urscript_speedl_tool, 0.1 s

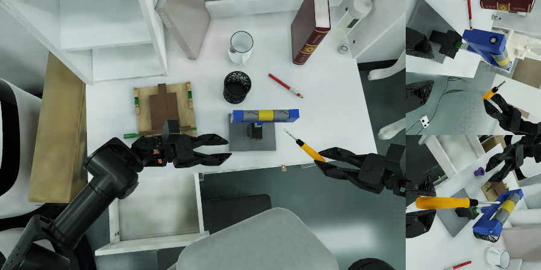R 324 803 100, -67 66 35, 52 9 85, 21. L 70 855 135, 94 33 10, 21 -32 -92, 35. Camera 1003, 0 98 20, 100 0 0

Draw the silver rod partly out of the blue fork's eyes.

speedl(in_tool([0.007, 0.031, -0.022, -0.06, -0.06, -0.23]), a=5) # right
rq_move(255) # right
speedl(in_tool([0.051, -0.020, -0.029, -0.05, 0.00, 0.21]), a=5) # left
rq_move(157) # left
